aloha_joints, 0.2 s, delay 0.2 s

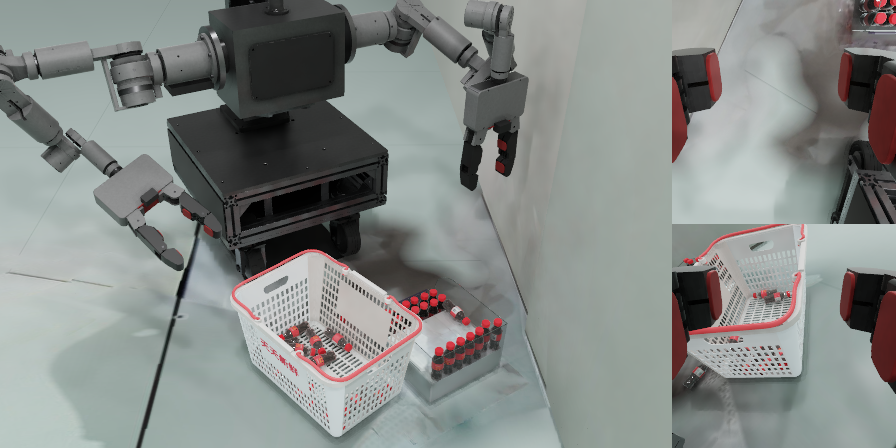R joints 27 -1 42 117 -110 -74 -19, 300 -373 275, 82 41 -40, 33 -91 -25, 106. L joints -151 -67 126 -101 -64 133 -60, 417 431 316, -1 2 -100, 3 -100 -2, 106. Camera 1719 -737 1317, -73 39 -56, 47 88 0
[-2.638, -1.178, 2.206, -1.758, -1.116, 2.330, -1.046, 1.00, 0.480, -0.014, 0.733, 2.034, -1.924, -1.296, -0.330, 1.00]

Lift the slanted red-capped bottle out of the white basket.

[-2.646, -1.181, 2.208, -1.747, -1.114, 2.328, -1.039, 1.00, 0.514, 0.374, 1.105, 2.020, -1.829, -0.909, -0.185, 1.00]
